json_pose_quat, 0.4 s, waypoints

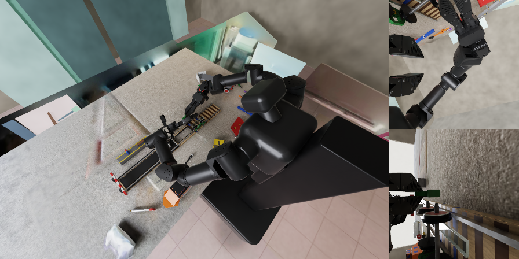R 506 21 79, 0 87 -49, -100 0 0, 8. L 397 58 180, -28 -95 14, -37 24 90, 30. Camera -38 468 996, 38 -36 -85, -70 -71 -1
{"right": {"position": [0.506, 0.021, 0.079], "rotation": [0.356, -0.609, 0.611, 0.359], "gripper": 0.008}, "left": {"position": [0.397, 0.058, 0.180], "rotation": [0.753, 0.614, -0.231, 0.055], "gripper": 0.030}}

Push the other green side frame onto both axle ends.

{"right": {"position": [0.504, 0.020, 0.073], "rotation": [0.356, -0.609, 0.612, 0.358], "gripper": 0.000}, "left": {"rotation": [0.752, 0.616, -0.230, 0.055], "gripper": 0.031}}
